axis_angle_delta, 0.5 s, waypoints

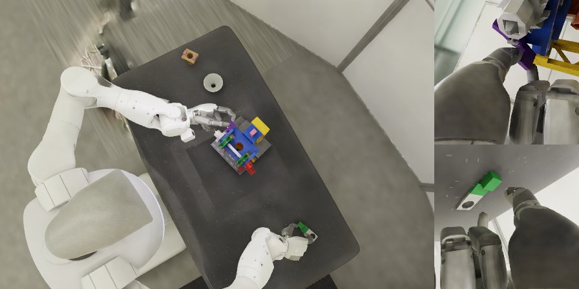R 597 -384 55, 42 12 -90, -30 95 -2, 38, tips -51 -74 197, -47 -118 196, -23 -77 97, -4 -81 91, 15 -88 82. L 545 106 274, 44 -85 28, 76 19 -62, 18, tips -42 84 195, -41 110 194, -21 75 100, -1 76 94, 18 83 84. Camera 385 -87 1322, 8 14 -99, 87 -50 0

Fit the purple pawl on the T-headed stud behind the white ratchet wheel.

right position: 0.0 0.0 0.0; rotation: 0.38 -0.46 0.80 0.1; gripper: 4.0; thumb: 0.0 0.0 0.0; index: 0.0 0.0 0.0
left position: 0.3 0.0 0.4; rotation: 0.21 -0.98 0.01 10.6; gripper: 0.0; thumb: 0.0 0.0 0.0; index: 0.0 0.0 0.0
